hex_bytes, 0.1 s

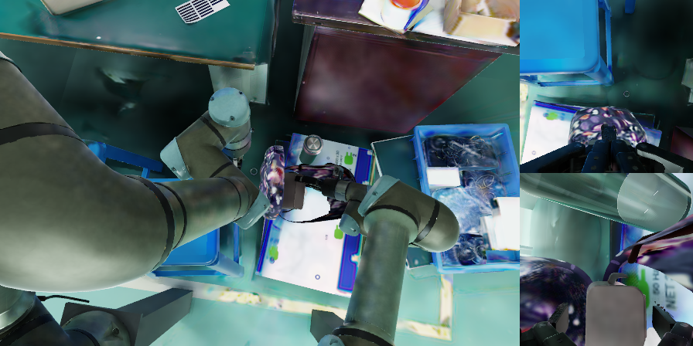R 177 1344 300, -77 55 31, 56 83 -8, 87. L -54 881 266, 0 100 0, 3 0 100, 1. Camera 1530, 1 97 24, 100 -1 0

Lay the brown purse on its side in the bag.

80080280D80080080000C800800800800800800FFE
